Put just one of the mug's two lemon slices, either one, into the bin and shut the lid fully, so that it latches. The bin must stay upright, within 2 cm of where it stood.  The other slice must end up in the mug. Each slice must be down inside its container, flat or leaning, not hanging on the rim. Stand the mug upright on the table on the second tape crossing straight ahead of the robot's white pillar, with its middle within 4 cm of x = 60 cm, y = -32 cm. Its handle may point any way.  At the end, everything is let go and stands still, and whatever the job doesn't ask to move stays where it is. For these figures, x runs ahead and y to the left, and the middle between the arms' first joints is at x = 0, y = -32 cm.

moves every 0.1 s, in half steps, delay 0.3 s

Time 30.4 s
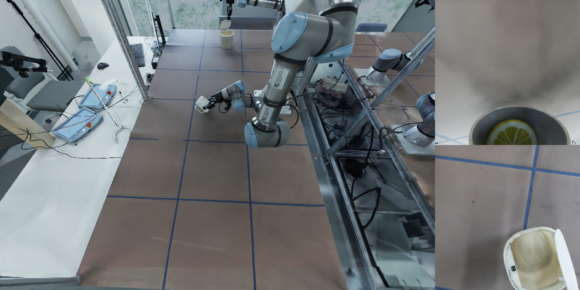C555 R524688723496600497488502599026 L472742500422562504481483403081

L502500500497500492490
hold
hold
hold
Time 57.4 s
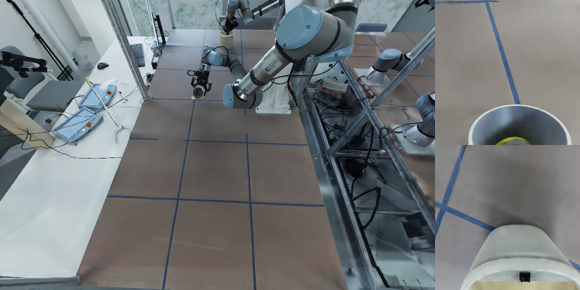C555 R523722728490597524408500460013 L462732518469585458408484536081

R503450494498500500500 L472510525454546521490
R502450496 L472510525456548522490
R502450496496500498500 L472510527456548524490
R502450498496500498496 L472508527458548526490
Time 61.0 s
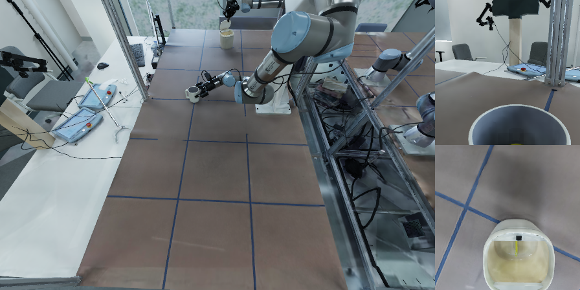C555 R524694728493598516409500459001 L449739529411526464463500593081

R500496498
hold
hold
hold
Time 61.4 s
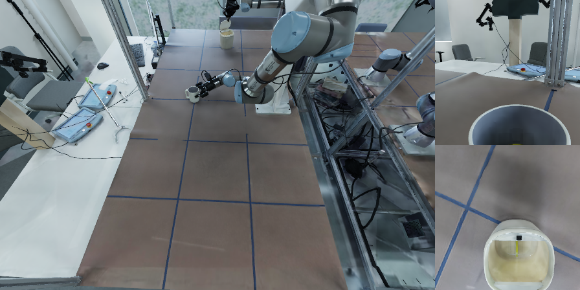C555 R524694728494599516409500460001 L448739529410526464463500593081

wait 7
R497492508 L502502498500500500514
R492484517 L502502498500500500507
R489480527 L502502498500500500507
R487480533 L500502498500500500507
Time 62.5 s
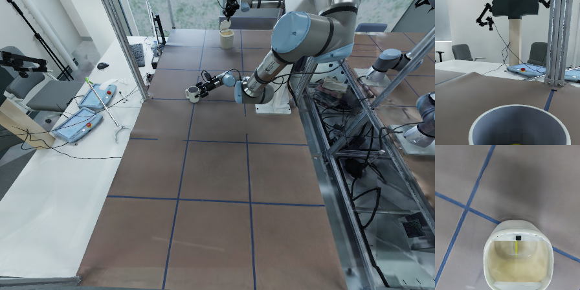C555 R524693727493599516409500459001 L448739529410526464463500593081

R486484540 L510500501500500500507
R484490542 L520496504
R482494544 L529492507
R482498546 L535490511
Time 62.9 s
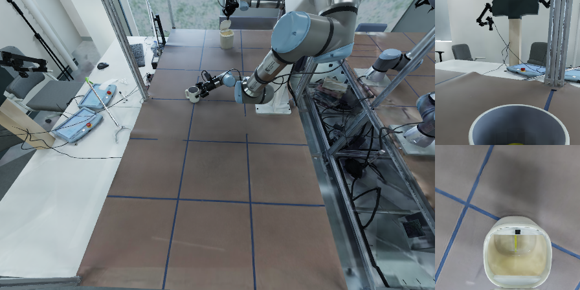C555 R522691730493599516409500459001 L449739529410526464463500593088

R480502546 L537490512
R482506544 L540488514
R484518538 L540486514
R487528531 L539484512
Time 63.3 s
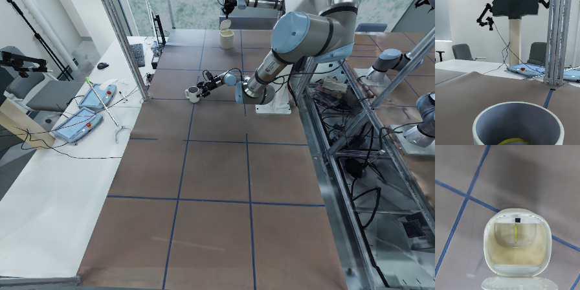C555 R520690736493599516409500459001 L452738531410526464463500593088

R492536521 L537480512
R497540510 L535476511
R503540494 L533472511
R510536483 L531470509
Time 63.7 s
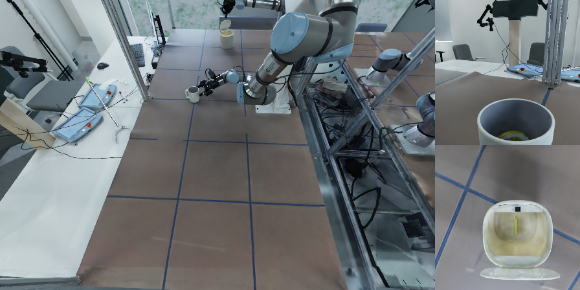C555 R518692740493599516409500459001 L457737533410526464463500593088

R514534475 L529468509
R517532468 L529466509
R517530466 L521474506
R517530464 L514482503
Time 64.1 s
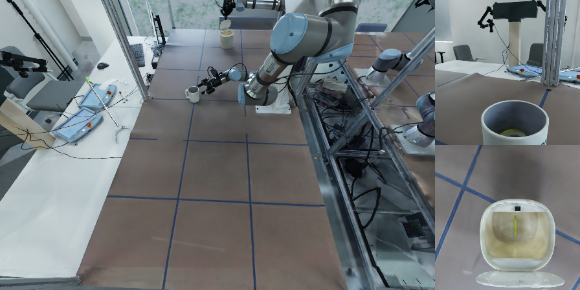C555 R518696739493599515409500459001 L461734534410526464463500593088

R517530464 L508490499
R517532466 L504496498
R515534468
R515536470
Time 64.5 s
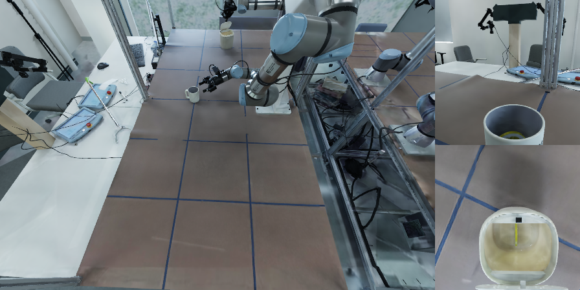C555 R520700736493599515409500459001 L463730535410526464463500593088

R513538473
R514538475
R510532481
R511532485
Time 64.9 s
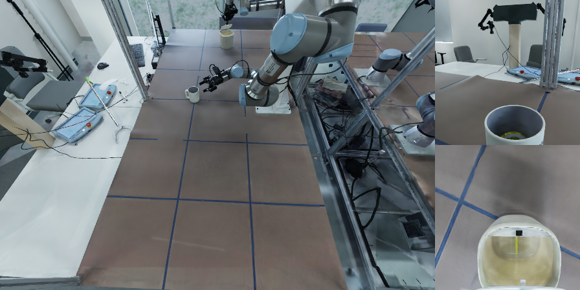C555 R522704732493599515409500459001 L464730535410526464463500593088

R509532487
R507530489
R507530491
R505530493
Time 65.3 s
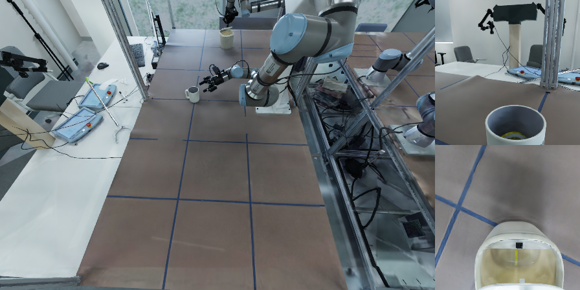C555 R523708728493599515409500459001 L464730535410526464463500593088

R506528495
R506526497
R506524497
R506522497
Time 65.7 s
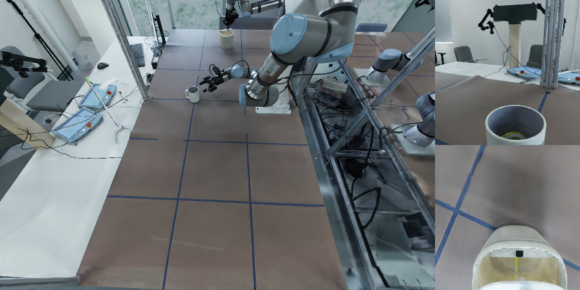C555 R523711727493599515409500459001 L464730535410526464463500593088

R504520500
R504520500
R504518500
R504516500
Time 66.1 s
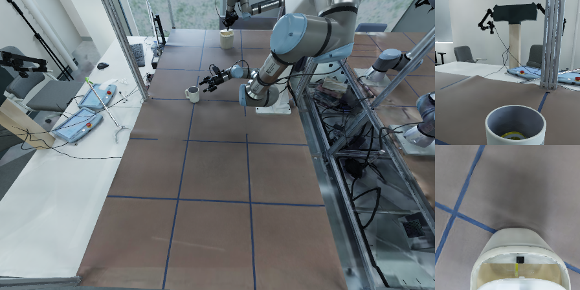C555 R523713727493599515409500459001 L464730535410526464463500593088

R504514500
R504512500
R504512502
R502512502
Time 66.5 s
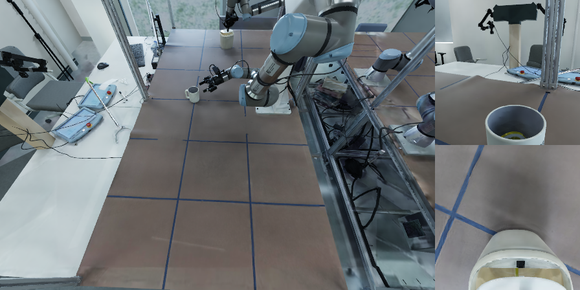C555 R524715726493599515409500459001 L464730535410526464463500593088

R502512502
R502512502
R502510502
R502510500
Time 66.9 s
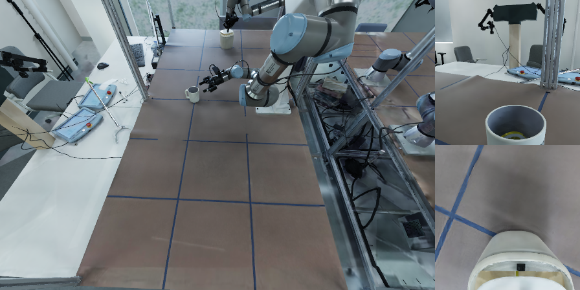C555 R524717726493599515409500459001 L464730535410526464463500593088

R502510500
R502510500
R502510500
R504510502
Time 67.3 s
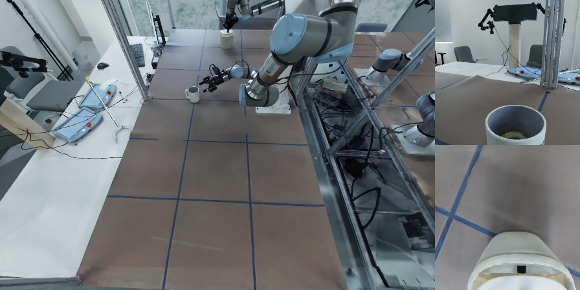C555 R524718726493599515409500459001 L464730535410526464463500593088

R504510502
R502508502
R502506502
R502504502
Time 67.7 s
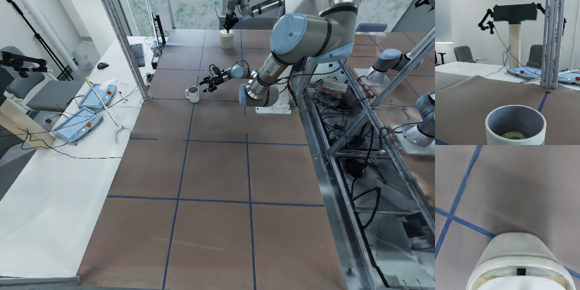C555 R524718726493599515409500459001 L464730535410526464463500593088

R502504502
R502504502
R502502502
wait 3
R502502502
R502504502
